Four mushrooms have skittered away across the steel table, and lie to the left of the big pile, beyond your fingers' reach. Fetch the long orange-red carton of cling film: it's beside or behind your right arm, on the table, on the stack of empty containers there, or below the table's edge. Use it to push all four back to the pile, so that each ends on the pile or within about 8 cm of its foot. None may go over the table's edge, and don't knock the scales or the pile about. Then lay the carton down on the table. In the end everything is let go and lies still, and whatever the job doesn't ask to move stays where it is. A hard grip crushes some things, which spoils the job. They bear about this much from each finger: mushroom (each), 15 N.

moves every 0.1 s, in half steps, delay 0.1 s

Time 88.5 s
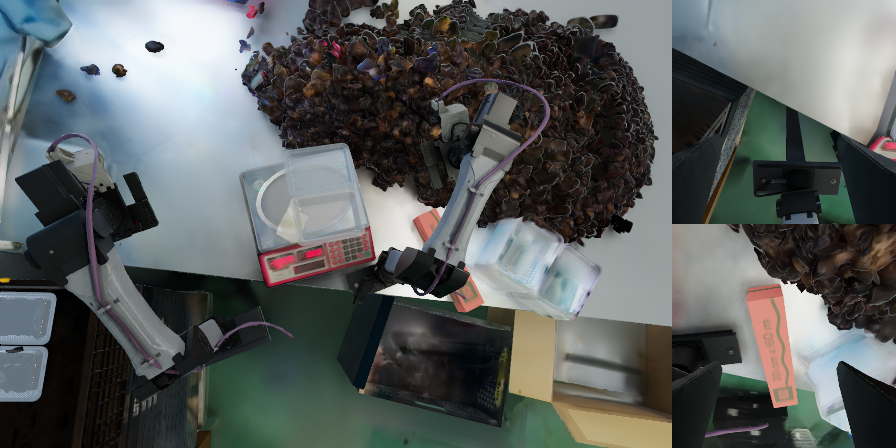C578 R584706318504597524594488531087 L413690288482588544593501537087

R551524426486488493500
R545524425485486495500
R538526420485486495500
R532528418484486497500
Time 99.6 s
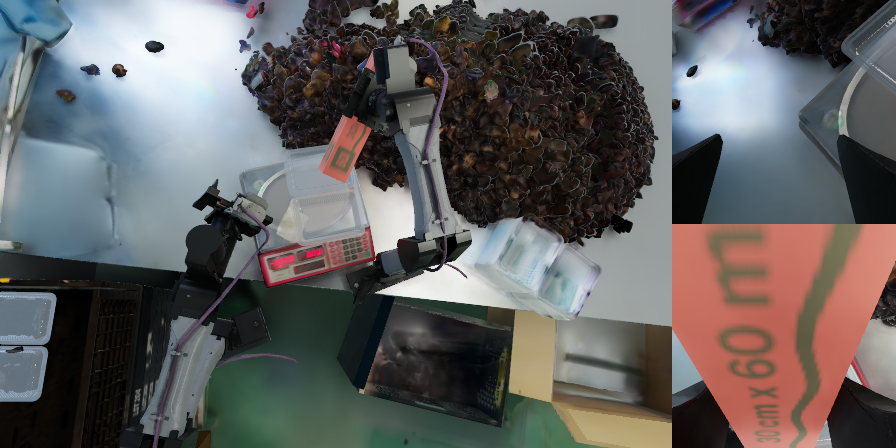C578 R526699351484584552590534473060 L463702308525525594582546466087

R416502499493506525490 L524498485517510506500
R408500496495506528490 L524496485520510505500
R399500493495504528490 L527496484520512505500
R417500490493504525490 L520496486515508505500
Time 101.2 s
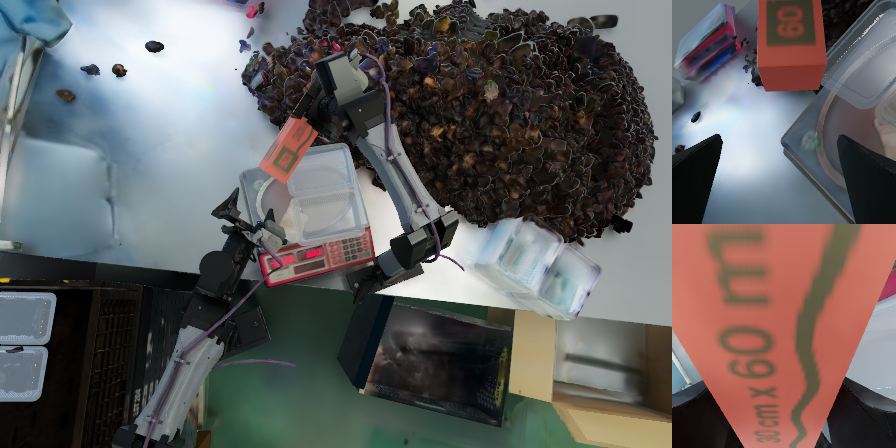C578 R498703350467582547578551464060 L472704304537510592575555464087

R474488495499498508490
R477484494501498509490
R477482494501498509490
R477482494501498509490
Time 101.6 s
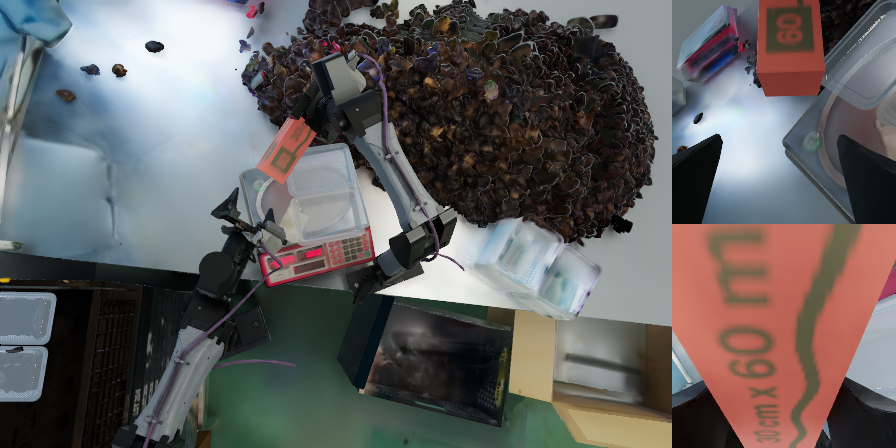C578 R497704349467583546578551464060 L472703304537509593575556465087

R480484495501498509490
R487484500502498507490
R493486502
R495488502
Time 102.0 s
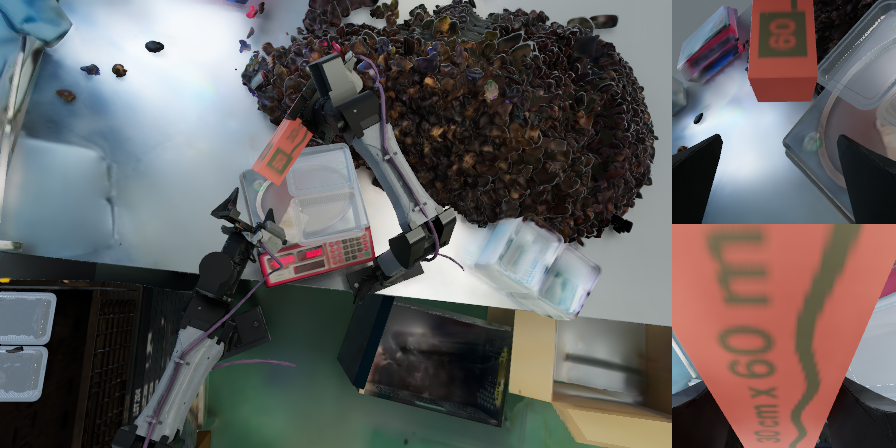C578 R495704348465582545577553464060 L472703304537509593575556465087

R497488503
R499492502
R499496502
hold
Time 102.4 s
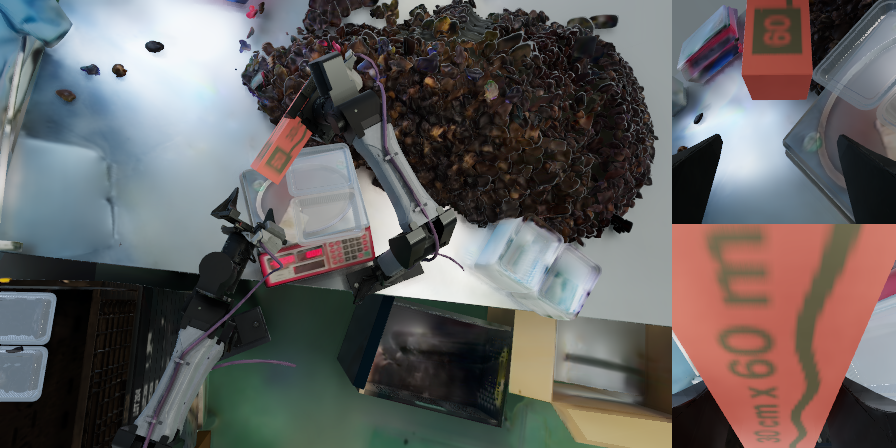C578 R494702349464581546576554464060 L472703304537509593575556465087

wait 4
L506500513
L512498525
L521498550
L529502569
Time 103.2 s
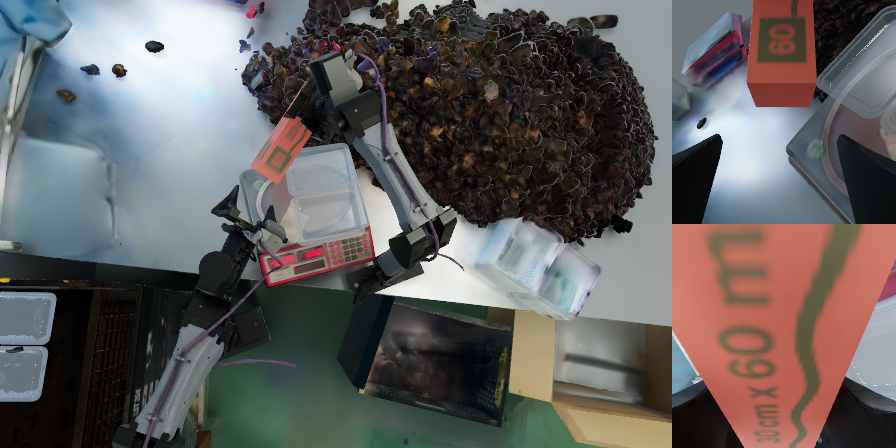C578 R494702349464581546576554464060 L473703306537507593576556466087

L527490564
L530474567
L532464574508500496500
L528466571506498496500
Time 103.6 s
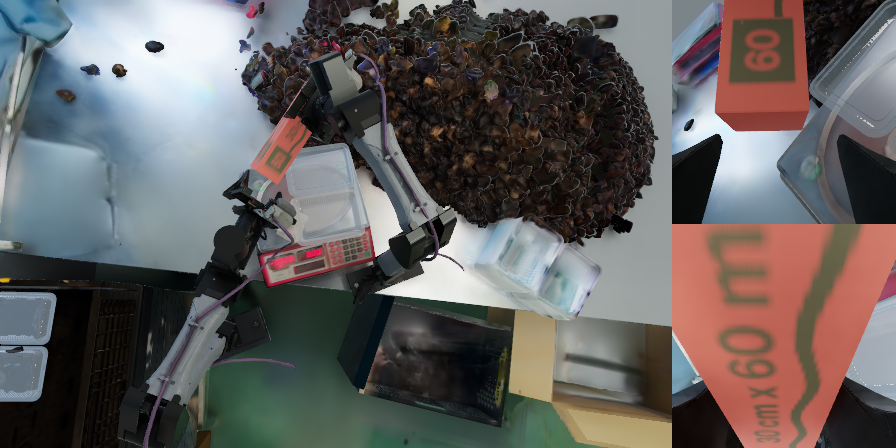C578 R494702349464581546576554464060 L477707317537512592575555463087

L529478569
L530476572
L529474569506500496500
L525478557
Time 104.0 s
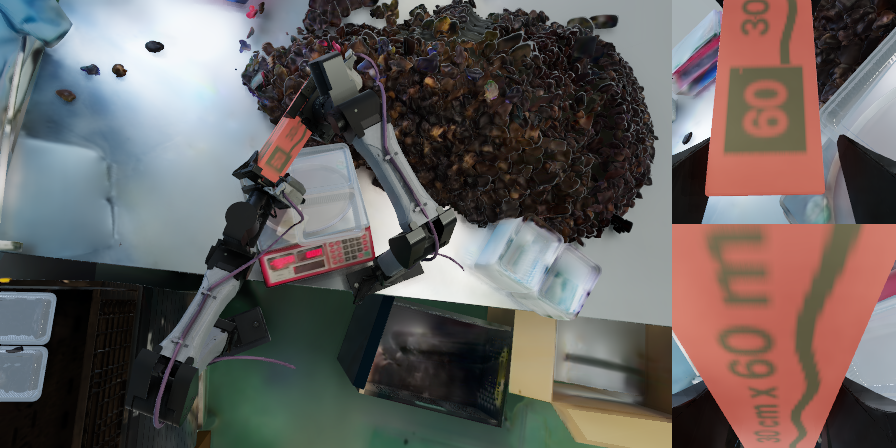C578 R494702349464581546576554464060 L481708328537512592575555463087

L517476542
L514472532
L511470523505500498500
L509472516
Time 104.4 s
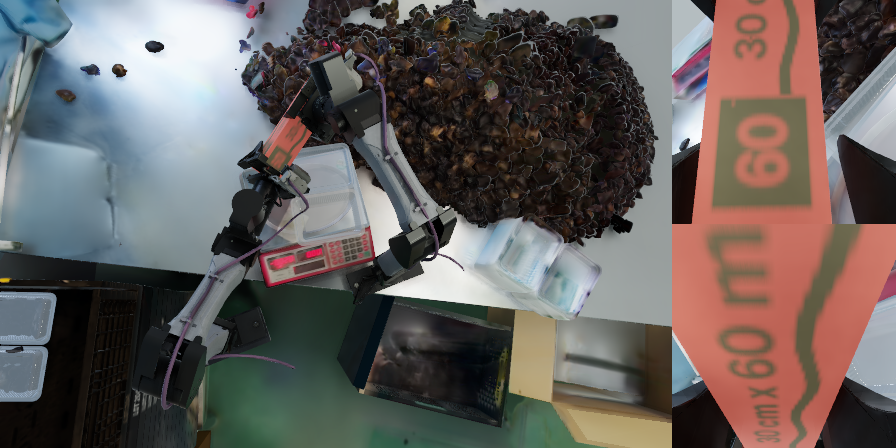C578 R494702349464581546576554464060 L483708333537512592575555463087

L508472513505500498460
L508474513505500498460
L508474513505500498460
L511476512503502497460
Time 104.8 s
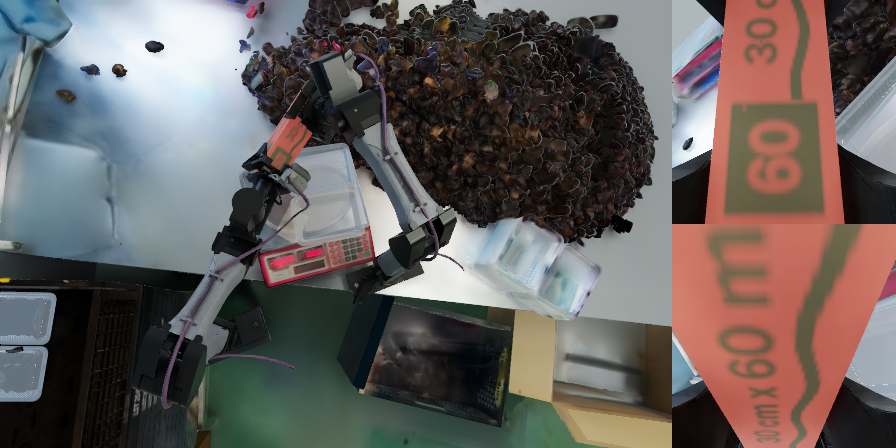C578 R495702349464581546577554465060 L483708333535511593575556465061

L509478510503502497460
R497502497 L511478506503502497460
R498504495497498501528 L509480503
R496504494497498501528 L508482503
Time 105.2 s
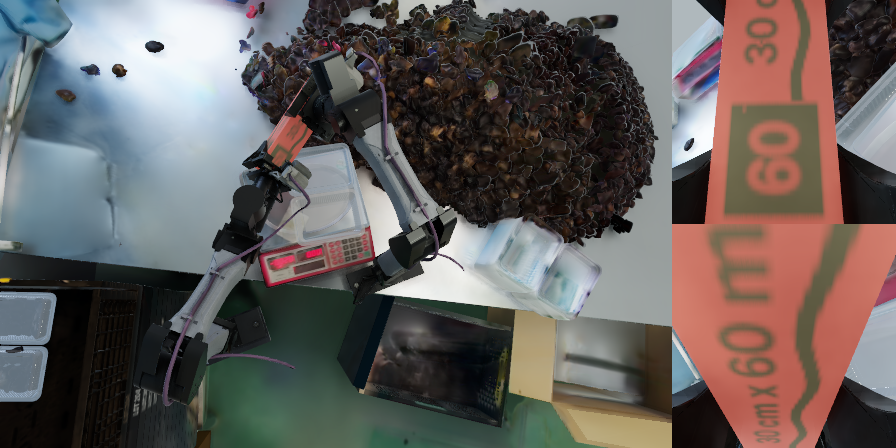C578 R495702350465581547576554465061 L483707334535512593575556465061

R496504492497498501524 L506484502504502495490
R503506497 L498484499
R508506501 L496484501
R508506501 L496484501
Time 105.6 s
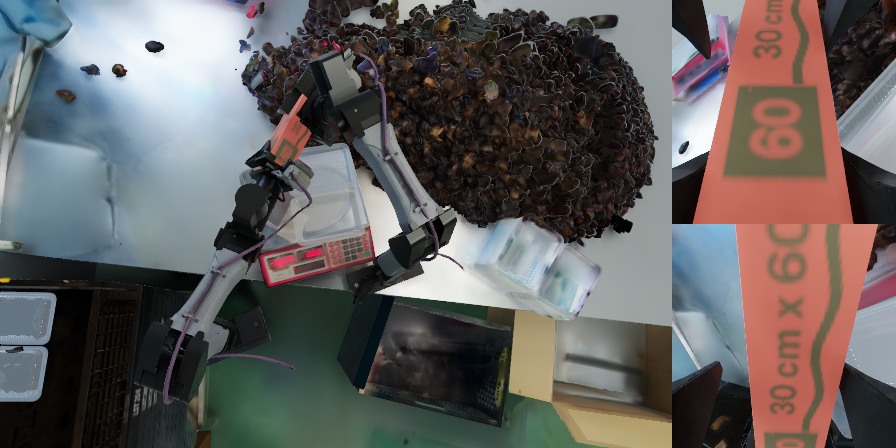C578 R493701349462580546576555465087 L485707335537512592575555463060

R508506501 L496484501
R510500497 L496484501
R513492492 L496488499
R521474482 L498488499
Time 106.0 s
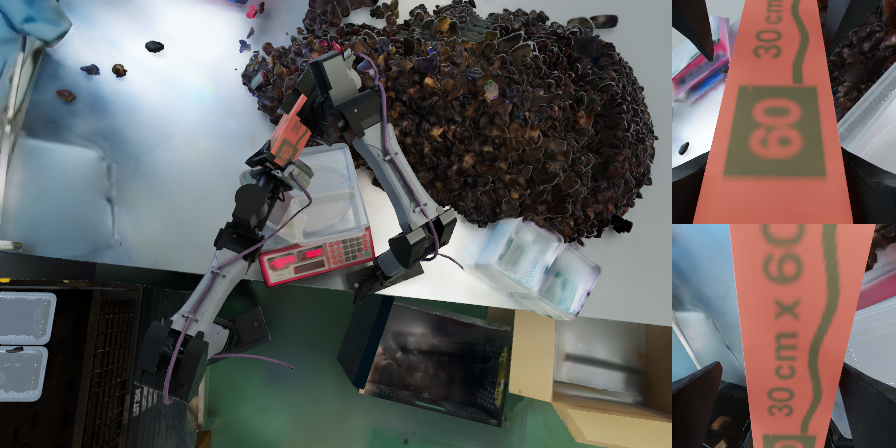C578 R494701349462581545576555465087 L485707335537511592575555463060

R528452474 L498490499
R532424469506502502500 L489490507501496498490
R534408463509500503500 L480492516499494496490
R529420470509500503500 L477496517499494496490
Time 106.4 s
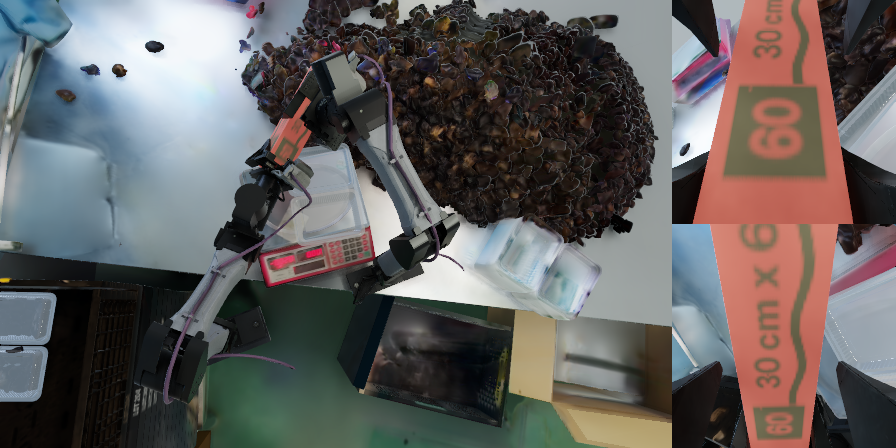C578 R497697343464583542577552463087 L485705335537510593576555464060

R529432476509500503500 L455506531494488494490
R529444478506500500500 L443518544489484490490
R527454484 L446522545488486492490
R522460491506500500500 L439536547484486490490
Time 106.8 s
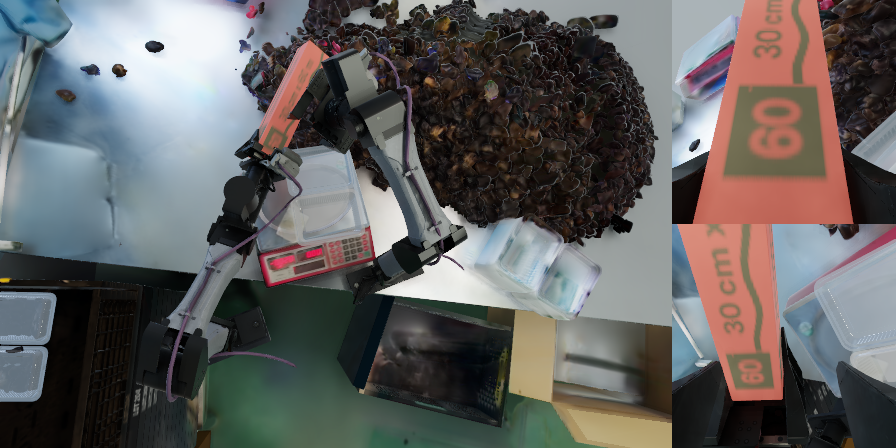C578 R500687338463582544576553464087 L478701340531507595580551470060

R518472496 L438542546482486490490
R518480496 L429542552482484485490
R515484499 L452538536485488488490
R513490500 L450536534487490489490
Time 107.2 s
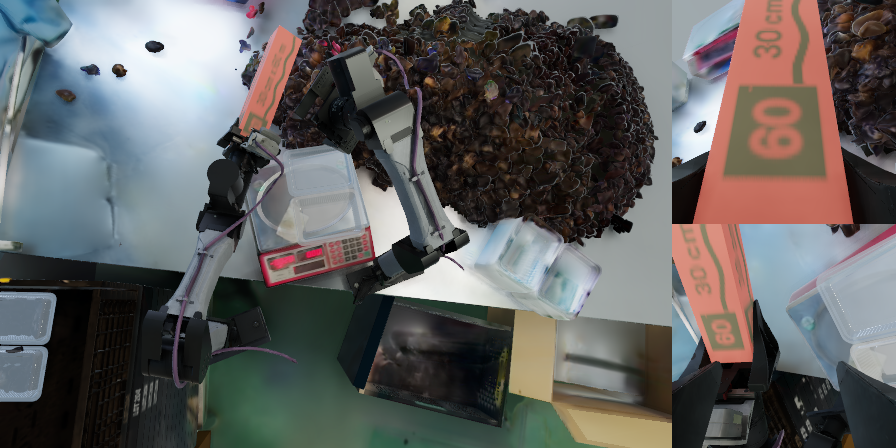C578 R501683337463581545576554465087 L467702347522509597586545476060

R512494502 L443536536487490489490
R510496501 L426538544486486487490
R510496501 L442540533484488490490
R512496502 L445544530485488488490
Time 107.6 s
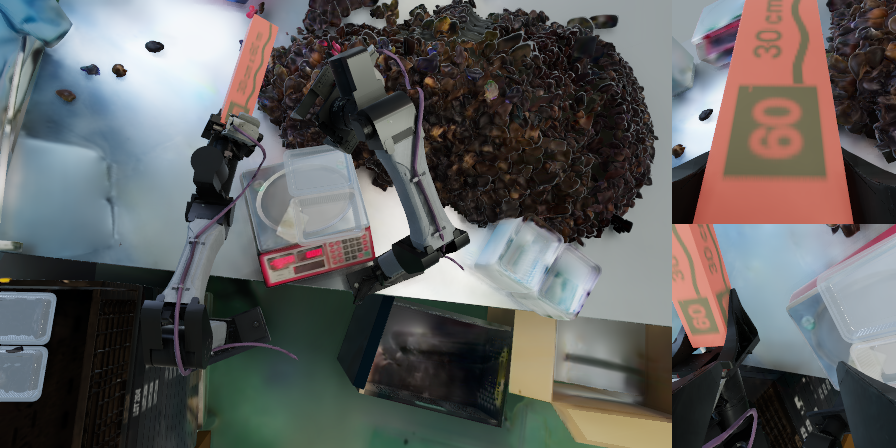C578 R502682337463581545576554465087 L457703353516510598590540481060

R510496501 L441542530487490487490
R506496500 L424542537486486487490
L440540526487488489490
L442540522489490490490
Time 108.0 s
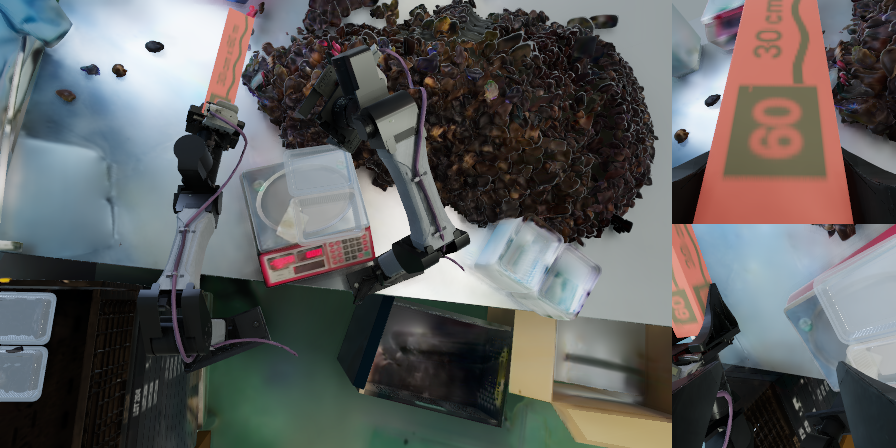C578 R503682337464581546577554465087 L447705358510513599593534487060

L437542523489490488490
L420544530487488487490
L438544521487488489490
L438546519487490489490
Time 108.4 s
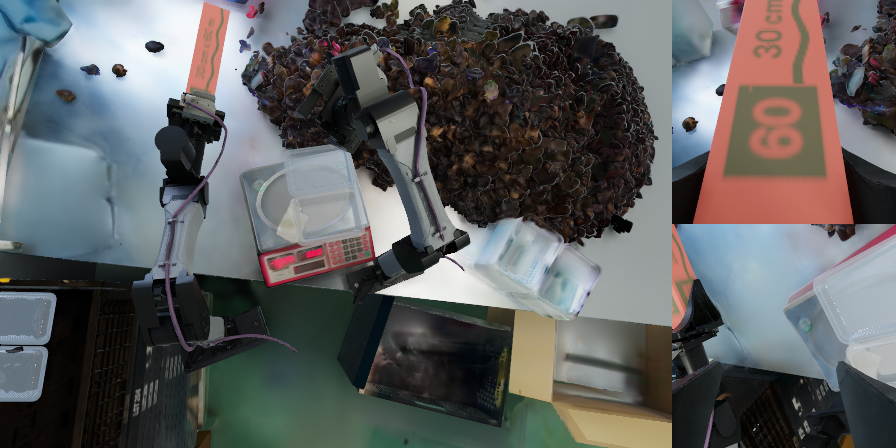C578 R503682337464581546577554465087 L436706361504514599595529492060

L435546518489492488490
L420546523489490488490
L436546514489490490490
L437548512489490490490
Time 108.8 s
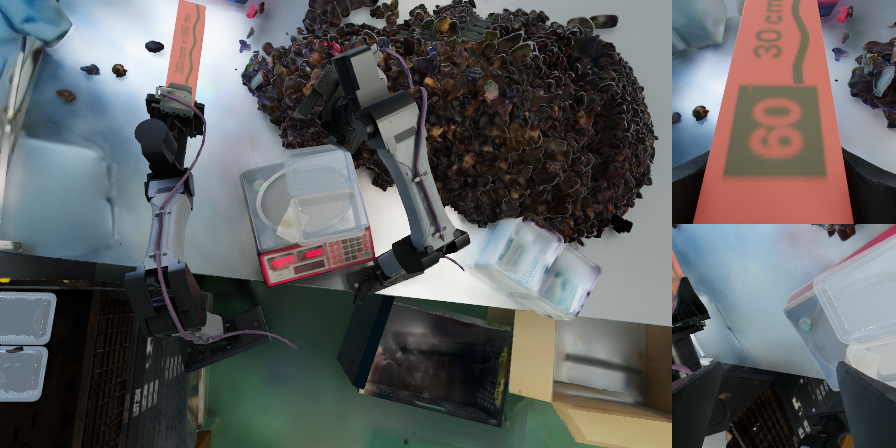C578 R503682337464581546577554465087 L425708364498515599597524498060

L435548511489492488490
L421550515489492488490
L435550510489492490490
L437554506489492490490
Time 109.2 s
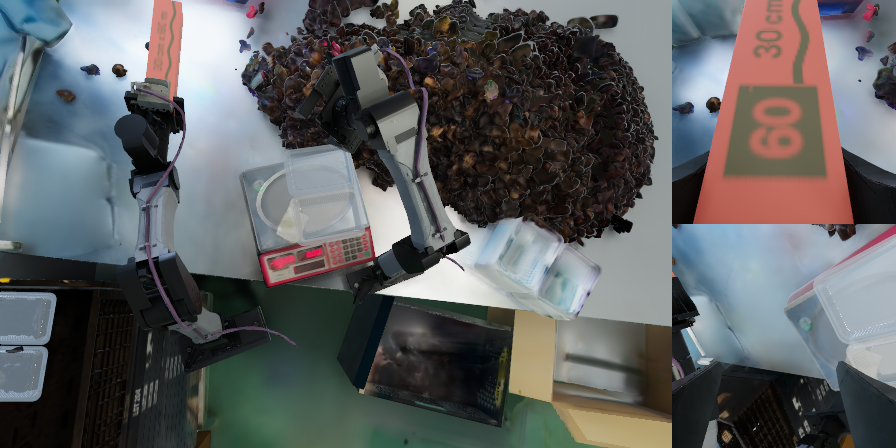C578 R503682337463581546577554465087 L414709366493516599598520503060

L435554505489494488490
L422554507489494488490
L438552502489494490490
L437556499489494490490
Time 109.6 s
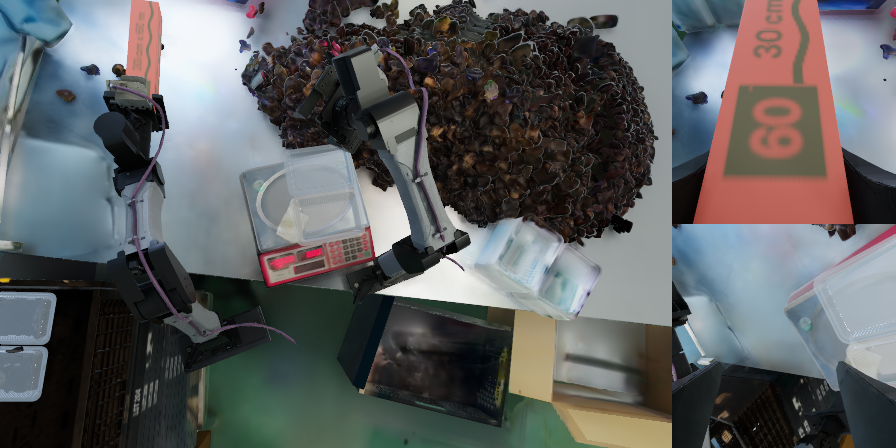C578 R503682337463581546577554465087 L402711367489517598598517508060

L437556499489496488490
L423558501491494489490
L437556498491494490490
L437558493489494490490
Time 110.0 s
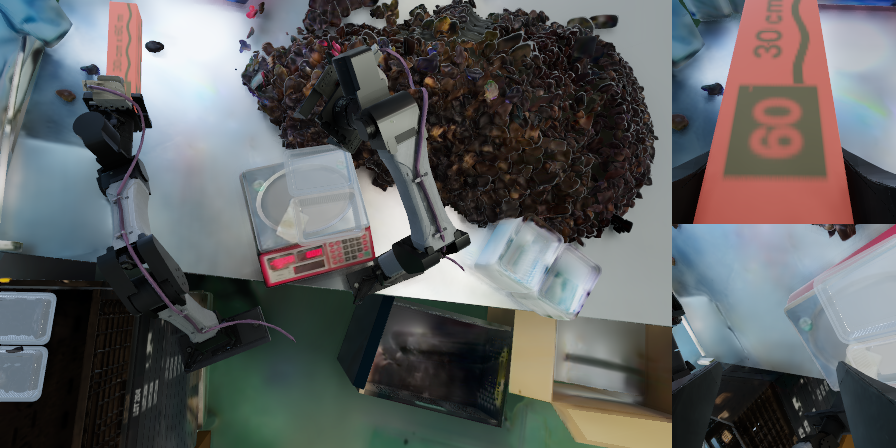C578 R503682337463581546577554465087 L391714367486518597598514512060

L437556493491496489490
L424558493491496489490
L439554492491496490490
L439560487491496489490
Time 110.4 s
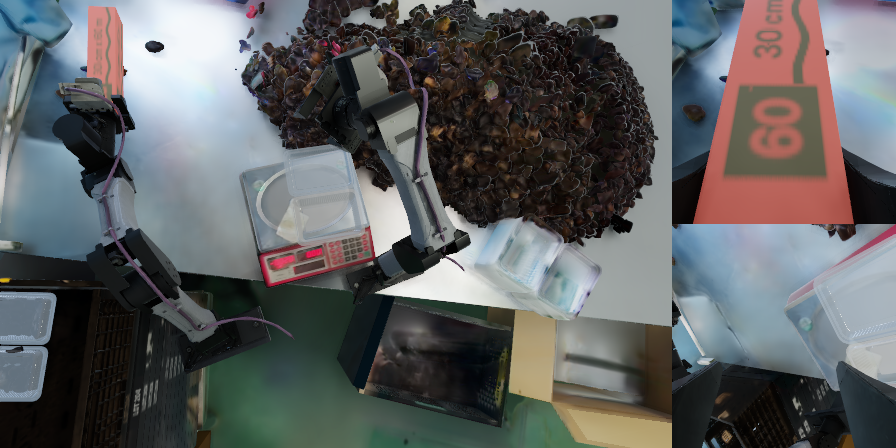C578 R503682337463581546577554465087 L380717366482519597598511516060

L438562485491498489490
L427564485491498489490
L444560485491498489490
L441562480491496489490
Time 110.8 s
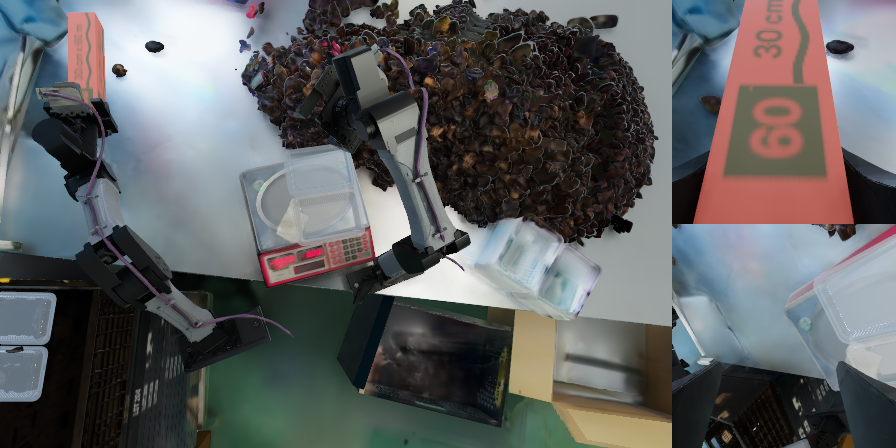C578 R503682337463581546577554465087 L369720364479520596598509519060

L441562480493498489490
L431566478493498489490
L446564479491498489490
L443564474491496489490
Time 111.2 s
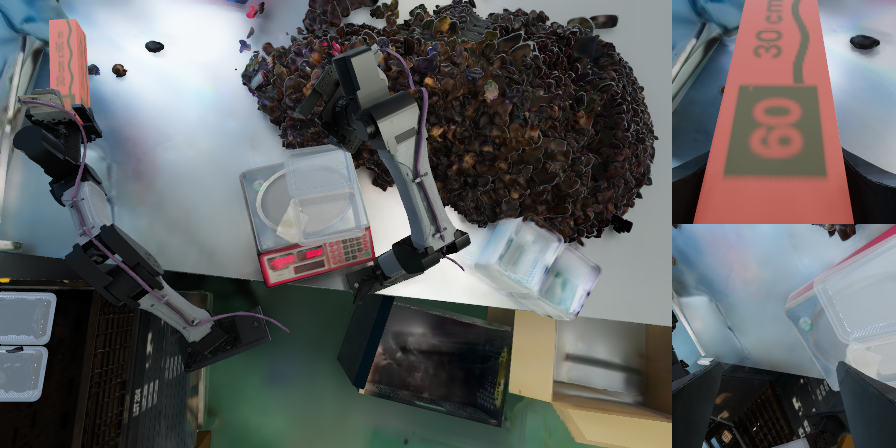C578 R503682337463581546577554465087 L359723361477520595597507522060

L443564474493498489490
L434566471493498489490
L450564474493500489490
L447568469492498487490
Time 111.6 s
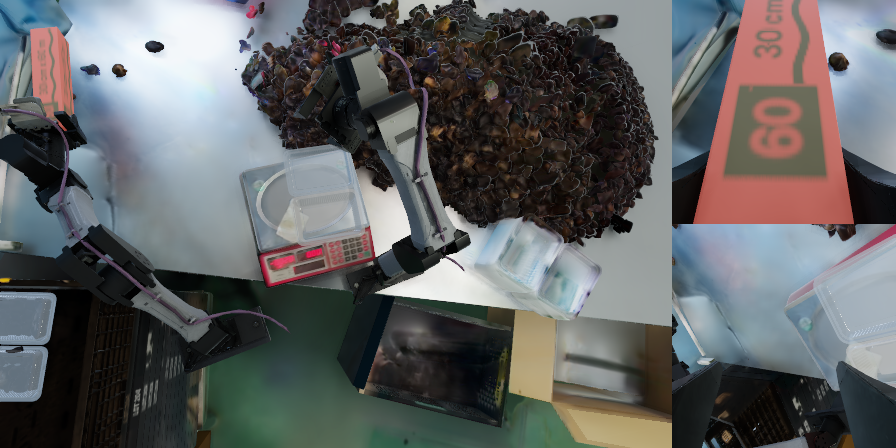C578 R503682337463581546577554465087 L348726357474520594597506525060

L446570467494500487490
L438572464494500487490
L455568470494500487490
L455576472492498487490
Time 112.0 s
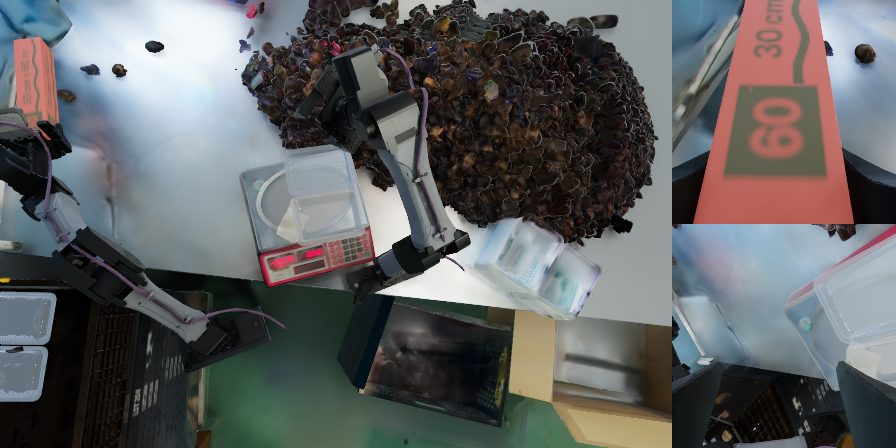C578 R503682337463581546577554465087 L338730352472521594596504528060

L455582476492498487490
L455586478493500489490
L467582478491500489490
L471582479491498489490
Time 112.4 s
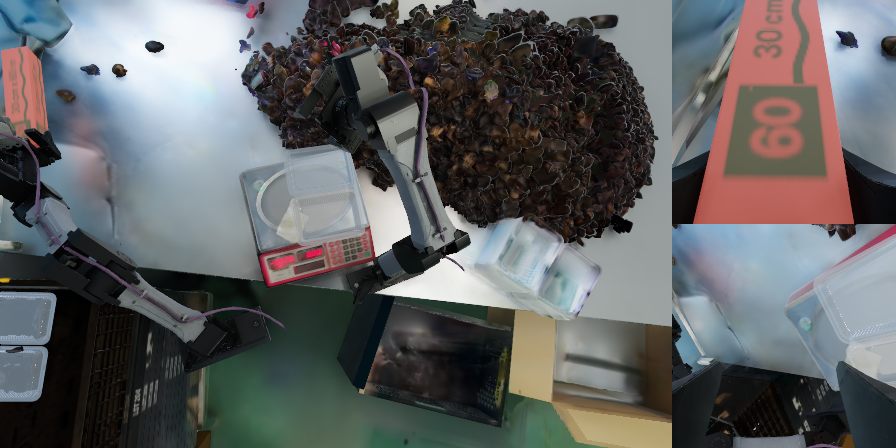C578 R503682337463581546577554465087 L330735349470522593595502530060

L479574487491500489490
L482570492492500491490
L484570490492500491490
L485570488492500491490
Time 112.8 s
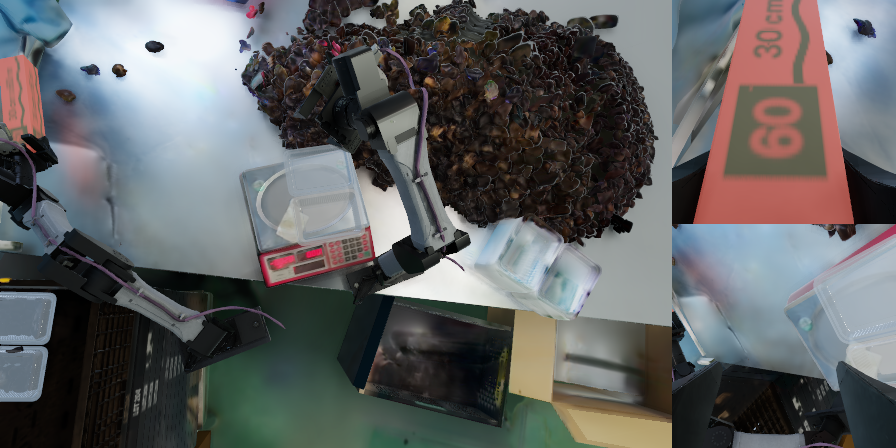C578 R503682337463581546577554465087 L326740348469523592595501532060

L487566487492500491490
L489564488492500491490
L492564491492500491490
L492564493492500491490
